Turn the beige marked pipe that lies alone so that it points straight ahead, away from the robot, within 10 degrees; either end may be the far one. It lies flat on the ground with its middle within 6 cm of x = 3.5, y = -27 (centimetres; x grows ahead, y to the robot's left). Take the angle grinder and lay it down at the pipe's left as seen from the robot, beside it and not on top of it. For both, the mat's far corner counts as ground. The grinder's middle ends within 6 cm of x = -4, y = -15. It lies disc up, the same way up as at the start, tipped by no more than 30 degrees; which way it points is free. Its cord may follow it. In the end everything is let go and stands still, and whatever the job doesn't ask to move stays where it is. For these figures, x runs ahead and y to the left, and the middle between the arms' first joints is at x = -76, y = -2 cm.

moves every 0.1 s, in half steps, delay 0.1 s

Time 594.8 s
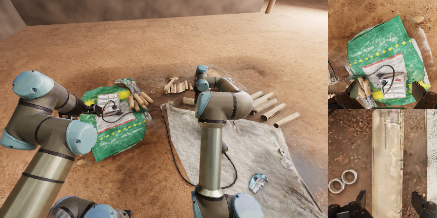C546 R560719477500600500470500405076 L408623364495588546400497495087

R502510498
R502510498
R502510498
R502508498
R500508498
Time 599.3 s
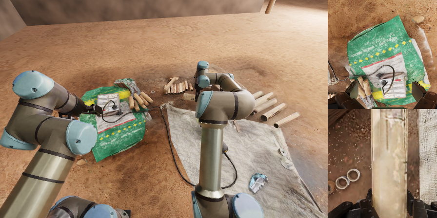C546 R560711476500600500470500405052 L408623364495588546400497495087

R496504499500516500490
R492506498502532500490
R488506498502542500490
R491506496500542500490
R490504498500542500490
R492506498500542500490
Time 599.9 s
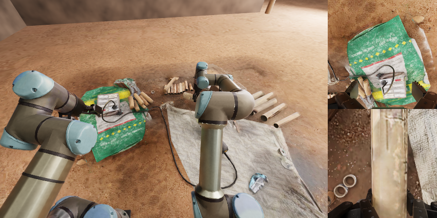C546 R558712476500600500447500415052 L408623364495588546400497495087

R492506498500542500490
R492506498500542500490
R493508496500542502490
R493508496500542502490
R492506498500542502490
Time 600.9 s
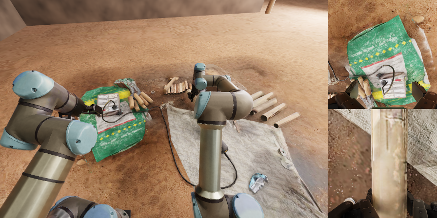C546 R555713475500600500405500468052 L408623364495588546400497495087

R494516499500542500490
R494518499500540500490
R495522497500524500490
R496520497500510500490
R498520498
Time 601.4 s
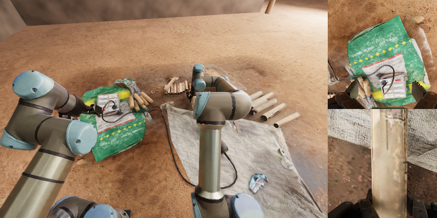C546 R554716475500600501400500495052 L408623364495588546400497495087

R498518500
R498518500
R498518498
R498514498
R498514498
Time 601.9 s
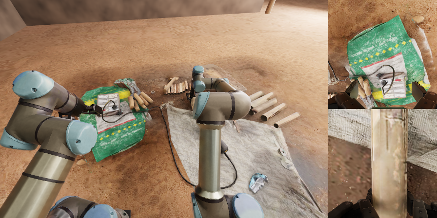C546 R553718475500600501400500495052 L408623364495588546400497495087

R500514500
R500514500
R500514498
R500512498
R500512498
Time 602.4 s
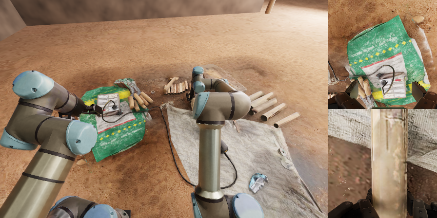C546 R553720475500600501400500495052 L408623364495588546400497495087

R500512498
R500512498
R500514498
R500512500
R500512498
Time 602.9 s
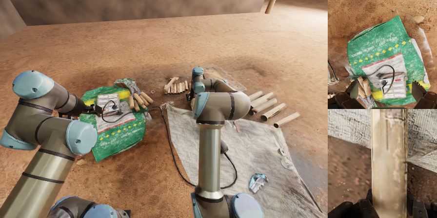C546 R553721474500600501400500495052 L408623364495588546400497495087

R500512498
R500512500
R500510500
R500508500
R500506500
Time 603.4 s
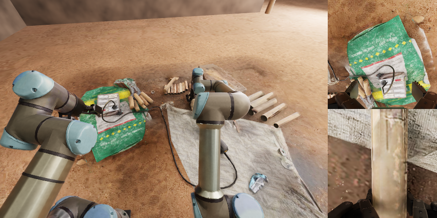C546 R553722474500600501400500495052 L408623364495588546400497495087

R500506500
R500506498
R500506498
R500506498
R500504500
R500504500
R500504500
R500504498
R500504500
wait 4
R500502498498500502536
R500500498498500502536
R500488498500500502536
R500476500500500500529
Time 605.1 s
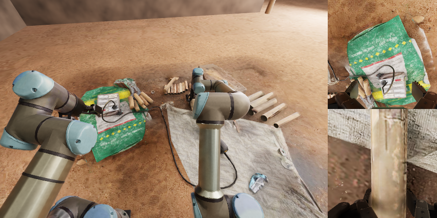C546 R553723474500600500400500495065 L408623364495588546400497495087

R500466500500500500515
R500462502
R500462500
R500462500
R500462500
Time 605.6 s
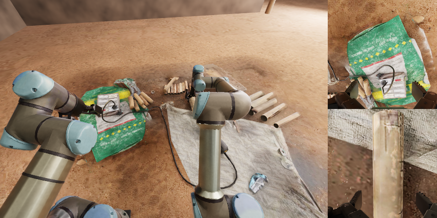C546 R553716474500600500400500495088 L408623364495588546400497495087

R500464502
R500476502
R500488500
R500494500
R500494500
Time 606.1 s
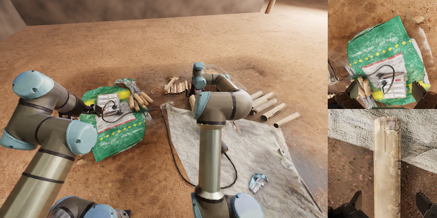C546 R553712474500600500400500495088 L408623364495588546400497495087

R500496500
R500496500
R500496500
R500496500
R500496500
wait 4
R503496495
R515486479500498500500
R530472453500494500500
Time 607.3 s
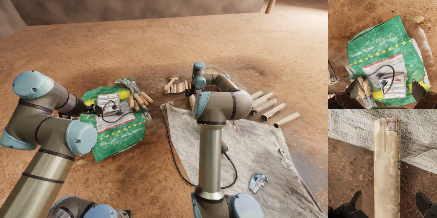C546 R553711474500600500400500495087 L408623364495588546400497495087

R546460426500488500500
R553454401500486500500
R558452377500484500500
R556454356500482500500
R552460339500480500500
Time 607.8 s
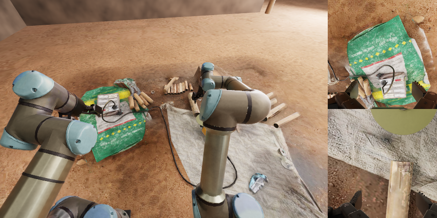C546 R564702453500600500401500485087 L408623364495588546400497495087

R544470327500478500500
R537482322500480500500
R526492326500480500500
R516504334500482500500
R508510351500484500500
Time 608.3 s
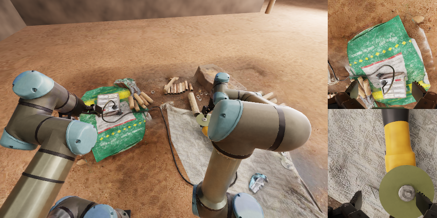C546 R572697413500600499405499469087 L408623364495588546400497495087

R504514374500488500500
R499514404500490500500
R498510440500494500500
R499506473
R501502494
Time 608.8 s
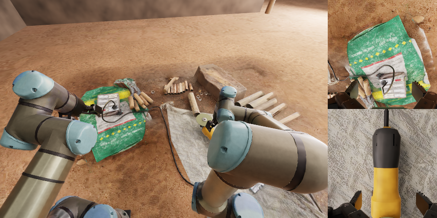C546 R573699390500600500408500461087 L408623364495588546400497495087

hold
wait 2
R502514500
R502526500
R502534500
R500534498
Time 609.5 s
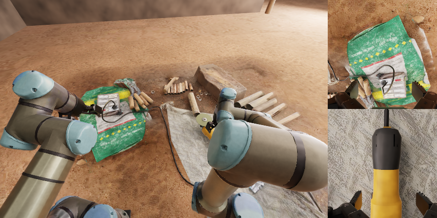C546 R573702390500600500408500461087 L408623364495588546400497495087

R500534498
R500536498
R502534498
R500530498
R500528498
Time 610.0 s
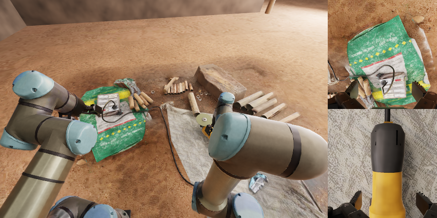C546 R573709390500600500408500461087 L408623364495588546400497495087

R500526500
R500526500
R500522500
R500520498
R500518498
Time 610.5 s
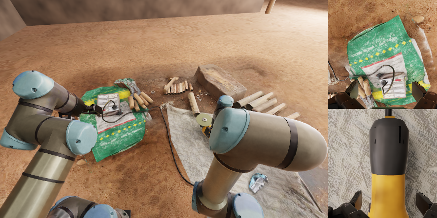C546 R573714390500600500408500461087 L408623364495588546400497495087

R500518498
R500516498
R500514498
R500512500
R500512500
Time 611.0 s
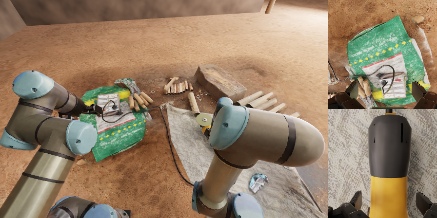C546 R573717389500600500408500461087 L408623364495588546400497495087

R500510500
R500510498
R500510498
R500510498
R500508500
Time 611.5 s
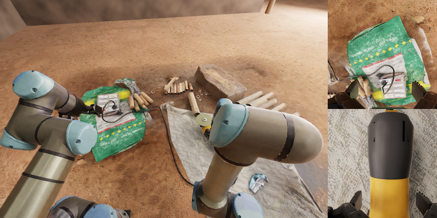C546 R573719389500600500408500461087 L408623364495588546400497495087

R500508500
R500508498
R500508498
R500506498
R500506500
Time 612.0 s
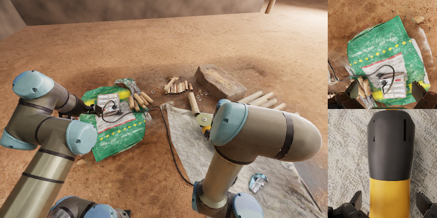C546 R573721389500600500408500461087 L408623364495588546400497495087

R500508500
R500508500
R500508498
R500506498
R500506498
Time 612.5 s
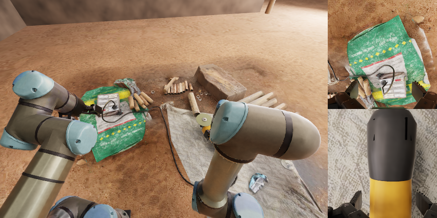C546 R573722389500600500408500461087 L408623364495588546400497495087

hold
hold
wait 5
R500498500502498500460
R500498500502498500460
R498496500502500500460
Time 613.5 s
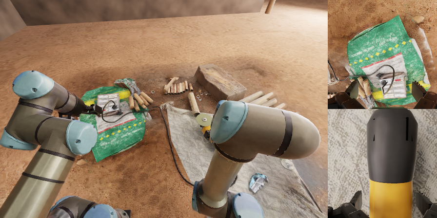C546 R574722389500600500408500461079 L408623364495588546400497495087

R498496502500500500460
R500496502500500500460
R500494502500500500460
R501482504500500500460
R499472504
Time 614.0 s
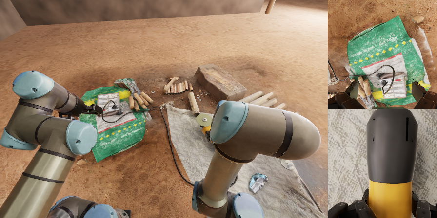C546 R573722389499600499408499461062 L408623364495588546400497495087

R501462506
R501462504
R501460504
R501460504
R501460504
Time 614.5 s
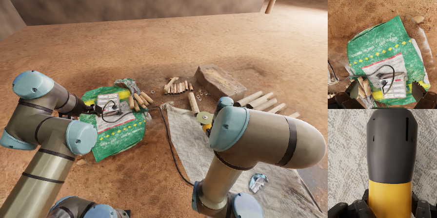C546 R573715389499600499408499461062 L408623364495588546400497495087

R501466504
R501468504
R501466504
R501460506
R501460504
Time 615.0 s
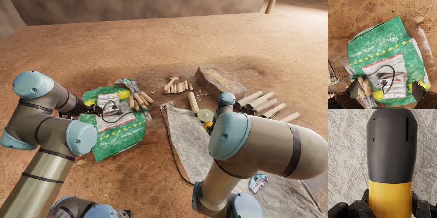C546 R573709389499600499408499461062 L408623364495588546400497495087

R501460504
R501462504
R501460504
R501468504
R501478504
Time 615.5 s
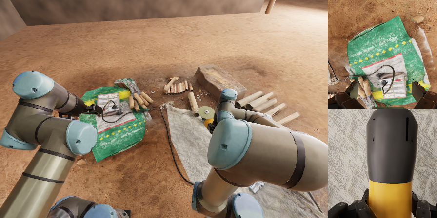C546 R573701389499600499408499461062 L408623364495588546400497495087

R501490504
R501492504
R501492504
R501494504
R501494504
R501494504
R501494504
R501494504
R501494504
R500496502
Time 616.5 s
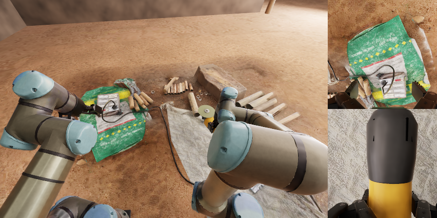C546 R573700389499600499408499461062 L408623364495588546400497495087

hold
hold
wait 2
R496500511502502500490
R485498542502506500490
R470500586500512500490
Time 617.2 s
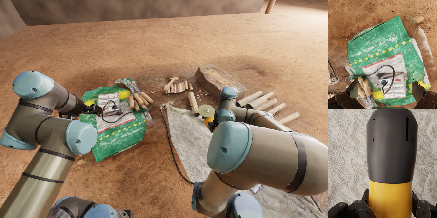C546 R573699390499600500408500461062 L408623364495588546400497495087

R447504626500518500490
R424516650498522500490
R399528665500526500490
R376542666498528500490
R359554657498528500490
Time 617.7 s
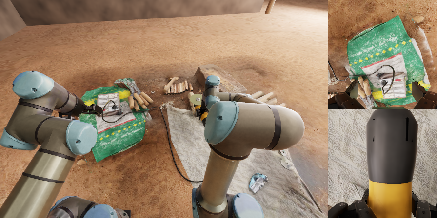C546 R557702421500600501403500476062 L408623364495588546400497495087

R354562635498524500490
R364566607500522500490
R387558575500516500490
R428540544500512500490
R467518520
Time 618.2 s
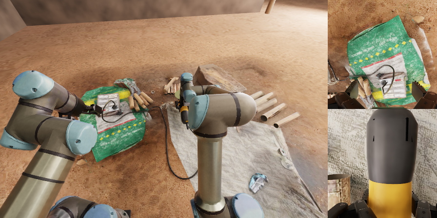C546 R528714447500600500400500494062 L408623364495588546400497495087

R493506505
hold
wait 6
R500506500
R500510500
R500512500
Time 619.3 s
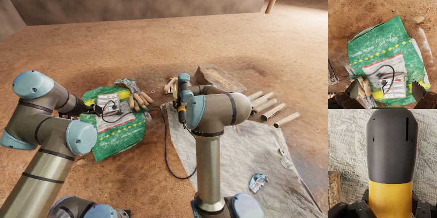C546 R525716449500600500400500495062 L408623364495588546400497495087

R500512498
R500512498
R500512498
R500510498
R500508498498498500490
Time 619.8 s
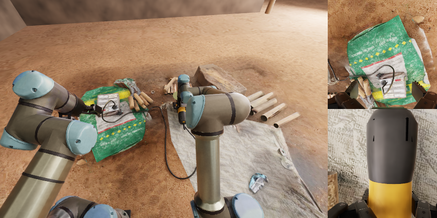C546 R525719449500600500400500495062 L408623364495588546400497495087

R500508500
R500508500
R500506500
R500506500
R500506498
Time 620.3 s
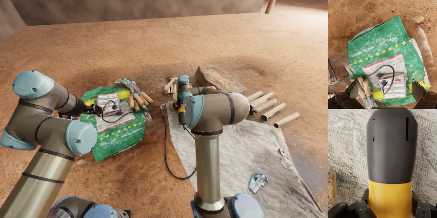C546 R525720449500600499400500495062 L408623364495588546400497495087

R500508498
R500506500
R500508500
R500506500
R500506500
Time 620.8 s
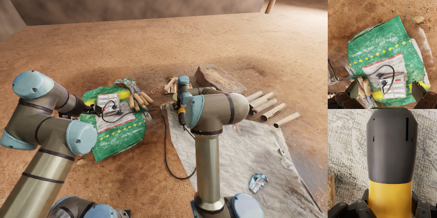C546 R525721449500600499400500495062 L408623364495588546400497495087

R500506498
R500506498
hold
hold
hold
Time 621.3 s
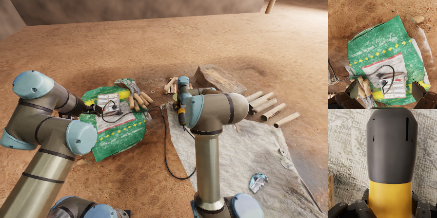C546 R525722449500600499400500495062 L408623364495588546400497495087

hold
R500500500500500500525
R500498500500500500525
R500486500500500500525
R500474500500500500520
R500466500500500500507
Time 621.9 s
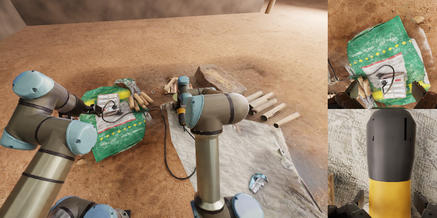C546 R525721449500600500400500495084 L408623364495588546400497495087

R500466498
R500466498
R500466498
R500466500
R500472498
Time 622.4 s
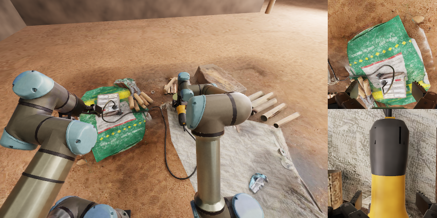C546 R525713449500600500400500494087 L408623364495588546400497495087

R500472498
R500472498
R500466500
R500466498
R500466498
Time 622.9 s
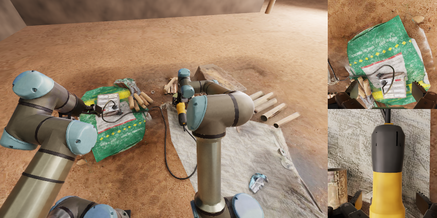C546 R525707449500600500400500494087 L408623364495588546400497495087

R500466498
R500466500
R500472498
R500484498
R500496498
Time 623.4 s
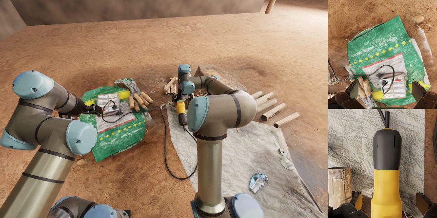C546 R525700449500600500400500494087 L408623364495588546400497495087

hold
hold
hold
hold
hold
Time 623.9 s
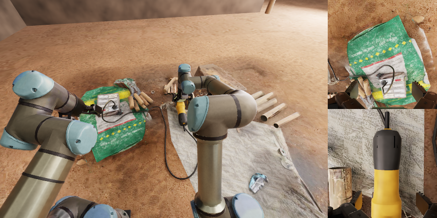C546 R525700449500600500400500494087 L408623364495588546400497495087

hold
hold
hold
hold
hold
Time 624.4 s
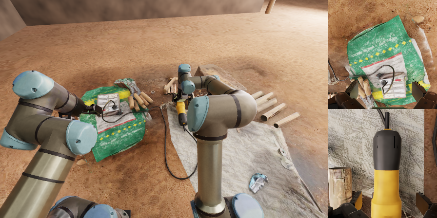C546 R525700449500600500400500494087 L408623364495588546400497495087

hold
hold
hold
hold
hold
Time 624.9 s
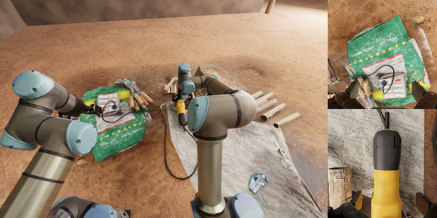C546 R525700449500600500400500494087 L408623364495588546400497495087

done
